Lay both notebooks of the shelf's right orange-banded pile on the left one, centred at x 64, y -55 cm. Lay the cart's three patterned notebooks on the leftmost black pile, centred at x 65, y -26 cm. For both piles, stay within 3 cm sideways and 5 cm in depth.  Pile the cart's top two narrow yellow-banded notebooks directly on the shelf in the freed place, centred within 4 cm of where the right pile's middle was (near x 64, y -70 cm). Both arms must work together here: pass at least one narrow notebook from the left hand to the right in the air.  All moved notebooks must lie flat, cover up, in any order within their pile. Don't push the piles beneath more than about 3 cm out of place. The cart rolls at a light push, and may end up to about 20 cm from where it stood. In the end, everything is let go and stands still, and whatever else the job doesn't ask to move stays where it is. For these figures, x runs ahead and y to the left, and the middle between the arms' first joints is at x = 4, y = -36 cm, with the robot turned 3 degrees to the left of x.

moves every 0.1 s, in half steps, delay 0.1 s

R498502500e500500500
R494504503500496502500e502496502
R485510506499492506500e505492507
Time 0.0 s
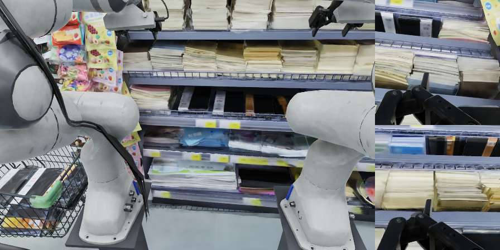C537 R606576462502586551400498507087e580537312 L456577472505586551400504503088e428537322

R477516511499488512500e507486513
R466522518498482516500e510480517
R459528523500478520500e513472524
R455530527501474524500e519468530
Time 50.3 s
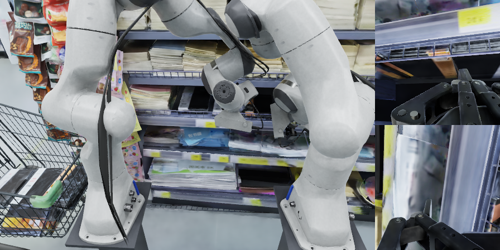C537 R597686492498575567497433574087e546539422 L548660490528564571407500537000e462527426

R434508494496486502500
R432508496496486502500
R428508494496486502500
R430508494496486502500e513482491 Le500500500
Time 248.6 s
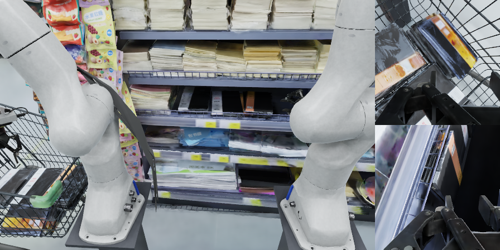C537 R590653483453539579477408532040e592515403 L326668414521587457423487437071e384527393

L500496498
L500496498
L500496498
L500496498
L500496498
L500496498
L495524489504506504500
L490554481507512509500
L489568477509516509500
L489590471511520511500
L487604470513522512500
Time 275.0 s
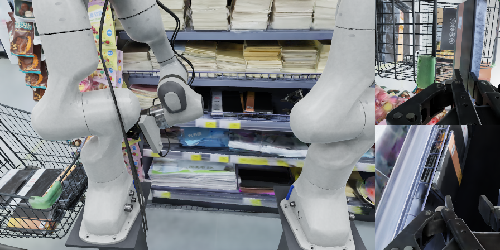C537 R590653483453539579477408532040e592515403 L422644437403526502474403502013e443517416

L577464515507540511490
L567464514507536511490
R491494473505494507506 L569464514507536509490
R480488445511490511506 L571464514507538509490
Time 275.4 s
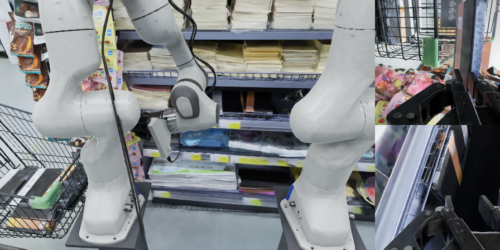C537 R590653483453539579477408532040e592515403 L433642438405525518476403506013e447518417

R478484429512488516500 L567464516507536509490
R477482419516484516500 L573464517507540509490
R477478419518480516500 L580462522509544511490
R482482433517482512500 L572464523509540509490
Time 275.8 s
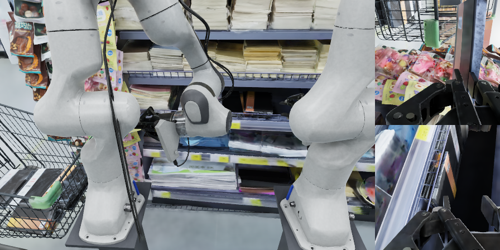C537 R585651474444532576482405526046e594516404 L446640438410524536478403510013e452518416

R481486439515478512500 L578466525507542509490
R477486443515472510500 L582466526507544509490
R480490451513474510500 L573466527507540509490
R483492454513472510500 L579466528507544511490
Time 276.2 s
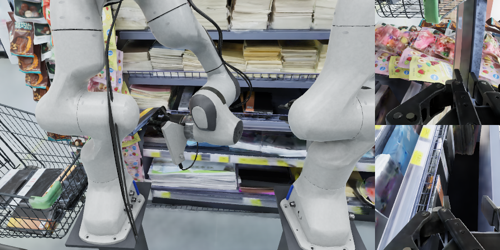C537 R580649464432523570486403518046e597518408 L458638439418523553480403512013e456519415

R484492452513468510500e520532553 L586466526507546511490
R489494460511472507500e517528546 L574468525507540511490
R485494458511468509500 L578470523507546509490
R475492457511464511500 L584474524509550509490
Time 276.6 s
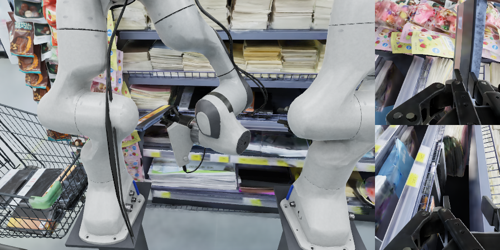C537 R576647456421516560489401512046e598521413 L469637441430522568483402514013e460521415

R461490455511458513500 L590478523511556509490
R455492456508454515500 L588482519511560509490
R467496472507466513500 L563484515511544509490
R466498480503468512500 L551486514511542509490
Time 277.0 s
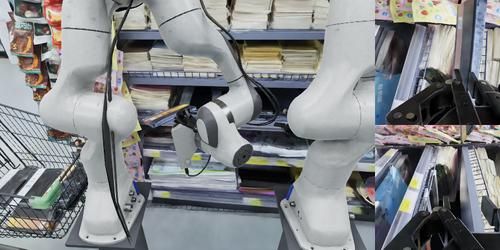C537 R571645448410509543493400507046e599524419 L483637442448521583487402516013e463522414

R468496484503472512500 L544486517511540509490
R463494486501472512500 L544488519511540509490
R473496493503478510500 L530486518511530509490
R476496495501480508500 L526484517511528509490
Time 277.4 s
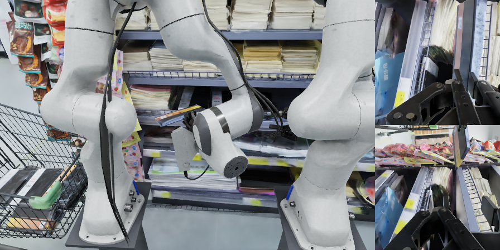C537 R566645445405505532497400507046e598527423 L489638442461520590489402517013e465523414

R478496495501482508500 L524484517511526507490
R478494497501484508500 L524482517511524507490
R478494497501484508500 L522482517511522507490
R478496499499484508500 L520482515511522507490
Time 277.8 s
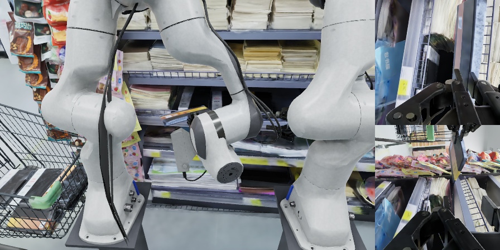C537 R563644443403502524500400507046e597529425 L493639442469519593491402517013e467523414

R480496500499484506500 L520482515511522507490
R480496500499484506500 L520484515511522507490
R484494502499488506500 L514482516511520507490
R489494505499492506500 L508480515511516507490
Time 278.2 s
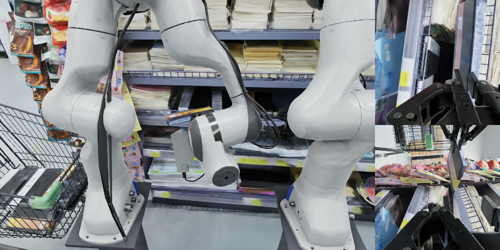C537 R560644441401500517501400507046e596530427 L497639442477519595492402517013e468524414

R493496505499494506500 L504480515511512507490
R497496508 L502478514511510507490
R497496508 L502478514511508507490
R497496508 L502478514511508507490
